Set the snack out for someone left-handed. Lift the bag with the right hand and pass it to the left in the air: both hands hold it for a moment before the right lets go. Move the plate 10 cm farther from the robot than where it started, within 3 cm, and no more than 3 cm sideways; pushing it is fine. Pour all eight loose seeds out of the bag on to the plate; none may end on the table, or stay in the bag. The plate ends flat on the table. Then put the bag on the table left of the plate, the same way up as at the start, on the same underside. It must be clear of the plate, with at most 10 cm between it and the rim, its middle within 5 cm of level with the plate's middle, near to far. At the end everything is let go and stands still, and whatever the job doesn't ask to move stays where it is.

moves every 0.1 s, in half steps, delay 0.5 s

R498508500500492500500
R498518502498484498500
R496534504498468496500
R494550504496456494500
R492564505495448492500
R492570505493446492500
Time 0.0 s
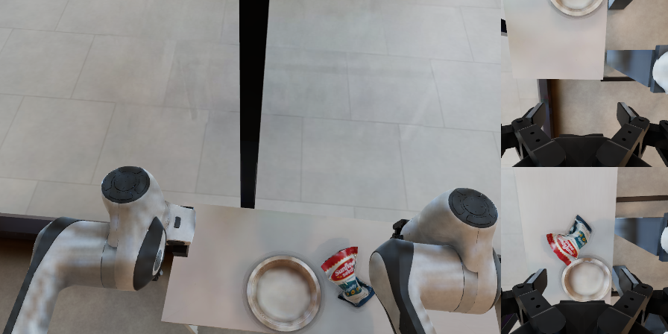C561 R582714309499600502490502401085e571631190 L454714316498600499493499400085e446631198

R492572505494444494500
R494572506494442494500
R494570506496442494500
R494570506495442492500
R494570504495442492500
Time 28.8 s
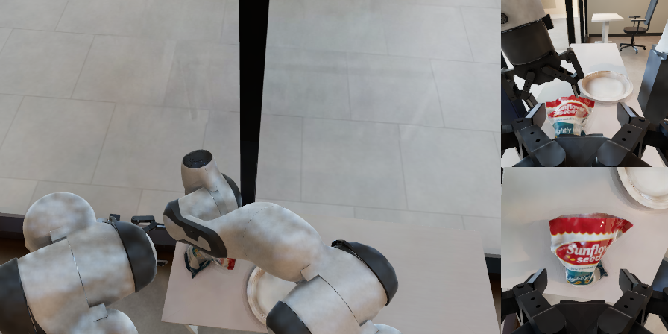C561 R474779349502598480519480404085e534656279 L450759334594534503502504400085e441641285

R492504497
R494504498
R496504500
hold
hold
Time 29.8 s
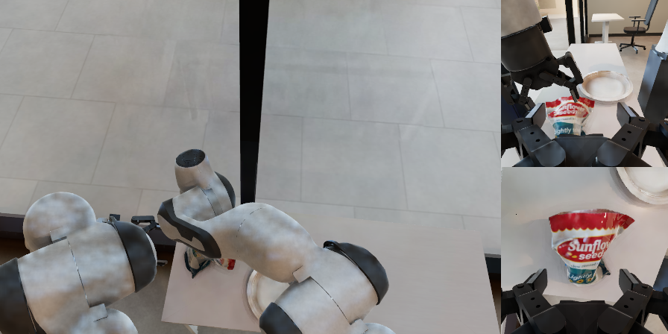C561 R472780349505598479516479404085e531659279 L450759334594534503502504400085e441641285

R500498496
R500498496
R500514494
R501532490
R503552488
R503570486
R499580486502498504500
R497582484
R495572486
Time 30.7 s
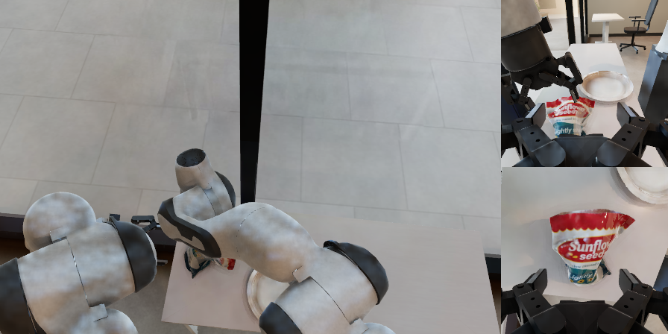C561 R472781350504598479515479404085e531659280 L450759335594534504502505400085e441641285

R495562488
R495540492
R496522496
R494508498502496504500
R494502500502496504500
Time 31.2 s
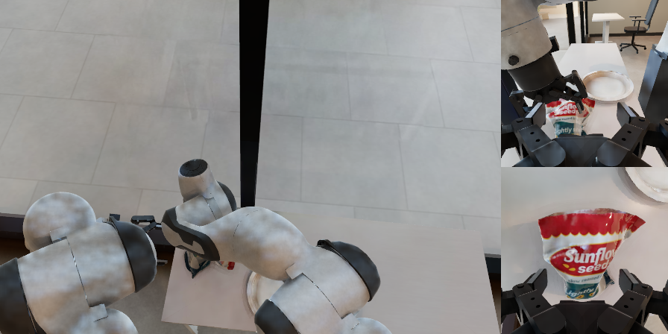C561 R473792347505597478514477404085e529663281 L450759335594534504502505400085e441641285

R494502500502496504460
R496502498502496504460
R498502498500498502460
R502502498500498502460
R506502498500498500460
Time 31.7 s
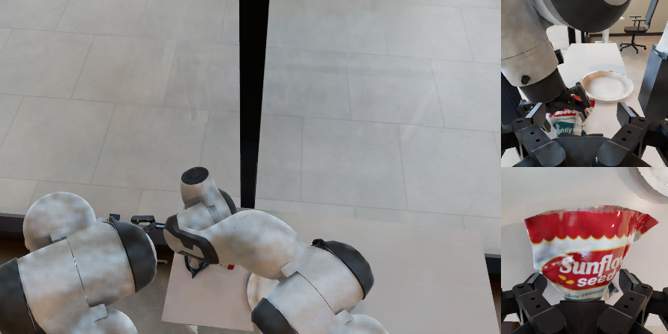C561 R473798346505597478514477404085e528666283 L450759335594534504502505400085e441641285

R508506499500500500460
R508504499500500500460
R508504499500500500460
R508504499
R508504499
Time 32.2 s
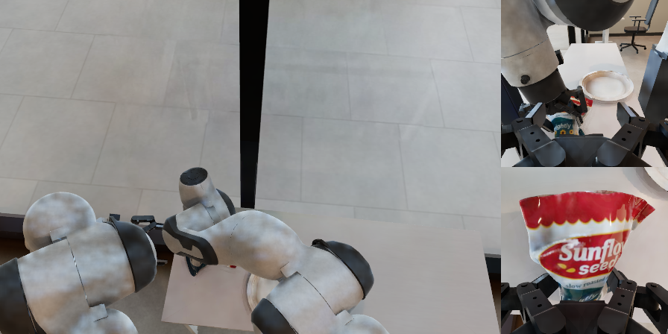C561 R471797346504598479516479404059e528666282 L450759335594534504502505400085e441641285

R506504500
R506504498
R506480498504506500490
R506454496508514501490
R508426493512522501490
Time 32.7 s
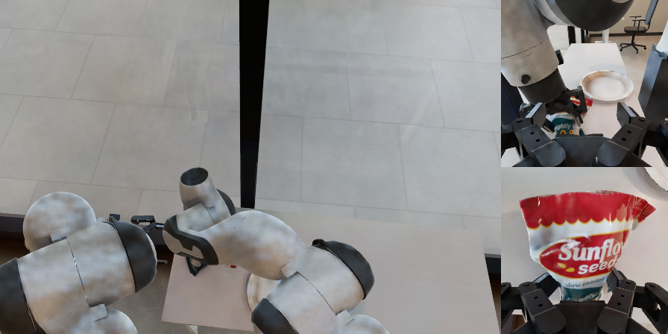C561 R472797346503598479517479404059e528666282 L450759335594534504502505400085e441641285

R509398489516528503490
R509374487518532503490
R509390485514526501490
R525408464516522505490 L514510501
R540428447519518507490 L528520500
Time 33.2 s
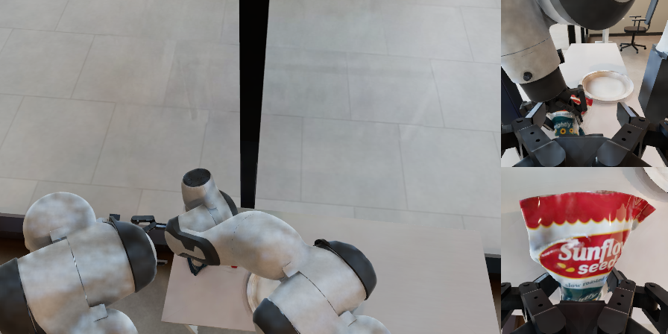C561 R473797346502598481515481403059e529664281 L450759335594534504502505400085e441641285

R549446438517516509490 L536526499
R546458440513514507490 L544534499
R536462451510510505490 L544538497
R523466466508508505490 L542538497
R512470475506508504490 L536536497
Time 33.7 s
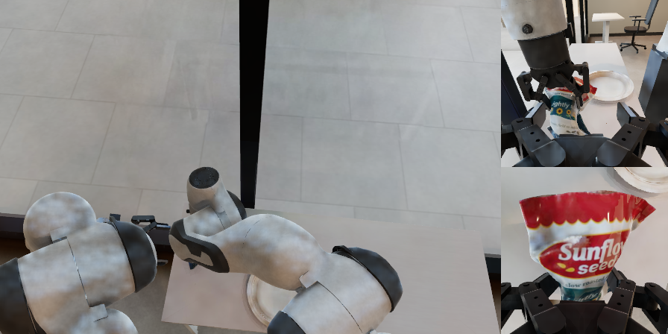C561 R475783345497600491503491400059e534652275 L450760335594534504502505400085e441641285

R505472482504506504490 L528532498
R497474488504506504490 L518524499
R492474495 L514522499
R488474497 L512520499
R486476499 L514520499
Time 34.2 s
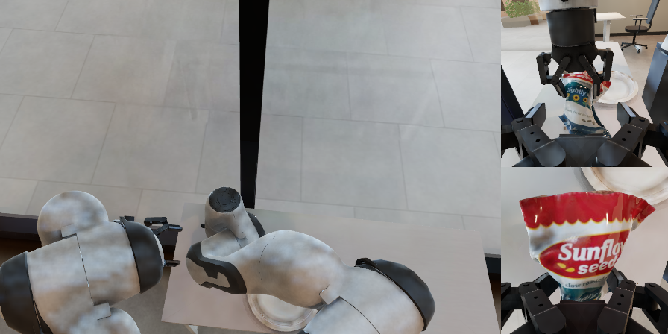C561 R483780337493600498499498400059e540642267 L458764335594534504502505400085e443641286

R486476499 L516520499
R488478501 L516522499
R492484501 L512518497
R498492500 L508516497
L504512498
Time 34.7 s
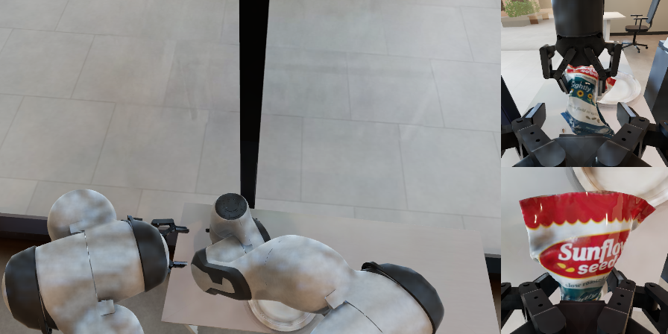C561 R485780335492600499498499400059e541640266 L462767335594534504502505400085e445643288

R506504498 L500510498
R504504498 L500510498
R502504498 L500510498
L500510498
L500508500
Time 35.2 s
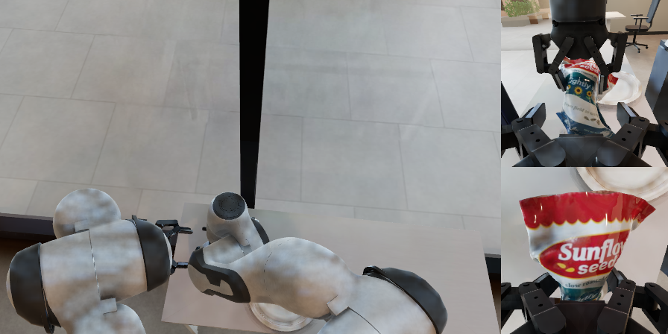C561 R483776336490600501497501400059e541639264 L464768335594534504502505400085e446643289

L500504500
hold
hold
L498498504
L498498504
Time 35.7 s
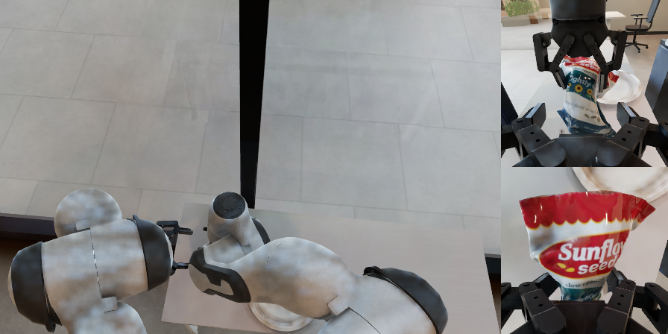C561 R484777335491600500496500400059e541639264 L464769335594534504502505400085e446644289

L498498502
hold
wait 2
L502502500500502494500
L504506502499504486500
L508514503500508474500
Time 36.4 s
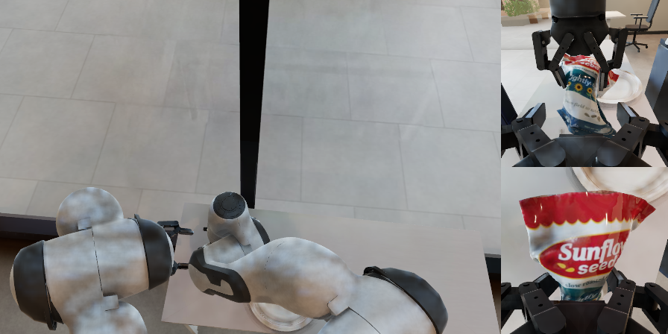C561 R484777335491600500496500400059e541639264 L465770335594534504502505400085e446645290

L512522503501510464500
L524528504501508462500
L537532505499506466500
L533522506500504474500
L537510505501504482500
L535500505501502488500
R498500504 L533492508501500492500
R498500504 L531488506502500494500
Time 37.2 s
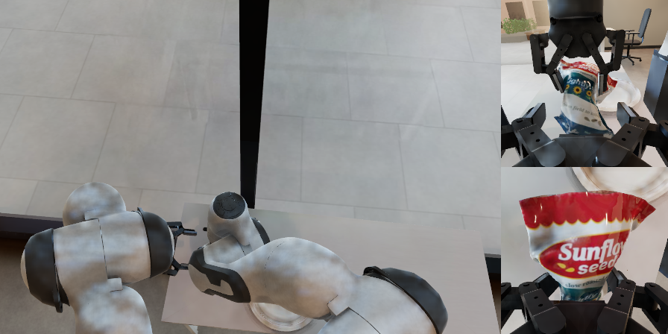C561 R484777335491600500496500400059e541639264 L467772335598522500499505400085e445652297

L522490502
L522492500
L522494500
L524494500
L526496498
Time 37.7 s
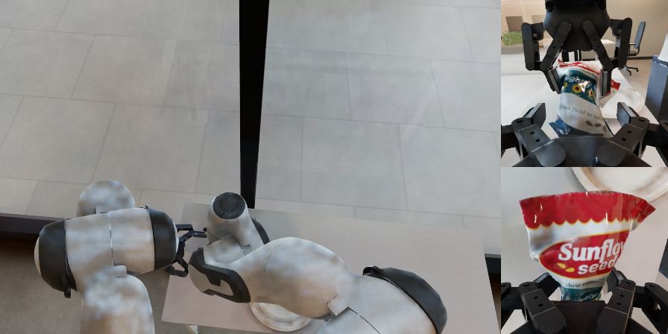C561 R484777335491600500496500400059e541639264 L474776335599515497497505400085e445658302

L524498498
L518498497
L514498495
L508498495500498500460
L508496495500498500460
